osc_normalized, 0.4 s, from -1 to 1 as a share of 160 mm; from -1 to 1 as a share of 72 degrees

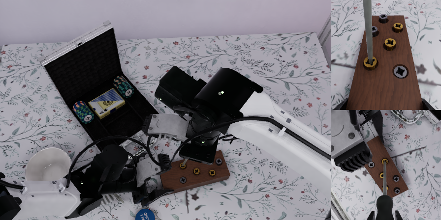R 272 -75 193, 8 9 -99, 96 -28 6, 23. L 258 -8 36, 18 -85 -49, -98 -21 0, 72. Camera 17 -18 811, 50 1 -87, -3 -100 -2

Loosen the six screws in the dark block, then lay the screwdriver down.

[0.012, 0.007, 0.023, -0.050, -0.056, 0.599, 1.00, 0.000, 0.000, 0.000, 0.000, 0.000, 0.000, 0.34]
